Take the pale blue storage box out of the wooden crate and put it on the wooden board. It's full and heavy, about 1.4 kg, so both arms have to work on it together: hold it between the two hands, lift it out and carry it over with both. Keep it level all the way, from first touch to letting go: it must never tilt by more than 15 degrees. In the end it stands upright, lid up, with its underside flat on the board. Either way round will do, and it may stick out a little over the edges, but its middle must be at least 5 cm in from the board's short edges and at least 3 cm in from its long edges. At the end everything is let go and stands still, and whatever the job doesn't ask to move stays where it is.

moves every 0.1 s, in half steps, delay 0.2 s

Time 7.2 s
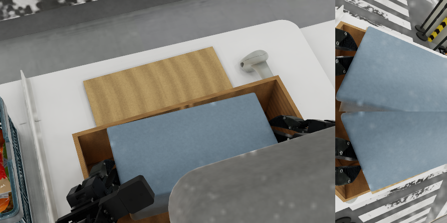C558 R554729385450565558509437578010e642651291 L471729360509563577550564441010e437673231

R479480500503496505500 L516480509
R481482501503496505500 L516480509505504497500
R481482501503498505500 L516480509505504497500
R481482501503498505500 L516480509505504497500
R481482501503498505500 L516480509505504497500
R481480501503496505500 L516480509
R481480501503496505500 L516480509
R481482501503496505500 L516480509
R481482501503498505500 L516480509
R481482501503498505500 L516480509
R479462500503496503500 L519460508
R479442500503496503500 L519440506505502497500
R476404503505494506500 L519404508507500498500
R474382503505492506500 L519380506507500498500
R470374518505492506500 L515368521509502498500
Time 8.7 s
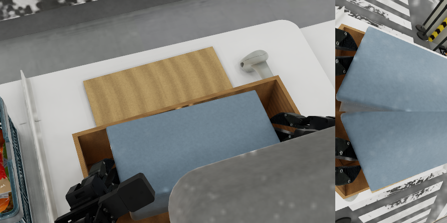C558 R553722384450565557508439578010e644649292 L471723359508565576551563441010e436672232

R465378527505492506500 L511374533507502498500
R458404544507494506500 L504402549507502498500
R453428559507494504500 L499426565509502498500
R452448556503494505500 L497448566507502498500
R451460558503494505500 L496462570505504497500
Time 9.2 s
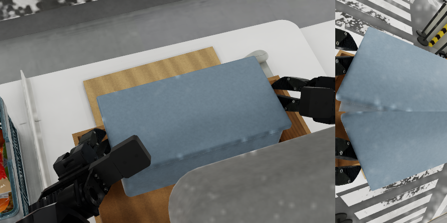C558 R550701394449565556506438578010e644644299 L467701366506564577552564443010e433670241

R449470564505494506500 L494470575507504498500
R447476565505494506500 L491474577506504500500
R447478565503496505500 L491476577504504499500
R447478565503496505500 L491476579505504497500
R447478565505494506500 L491476579507504498500
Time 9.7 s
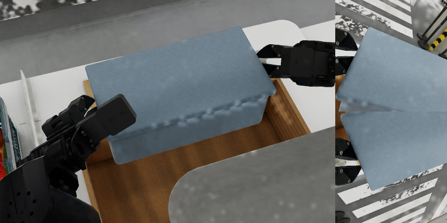C558 R543699410448565556506438578010e634650310 L461699382505564577553564444010e434668253

R447478565505494506500 L493476577506504500500
R449480566503494505500 L493478577504504499500
R449480566503496505500 L493478579505504497500
R449490564503496505500 L493490577505504497500
R448500562503494505500 L492498575504504499500
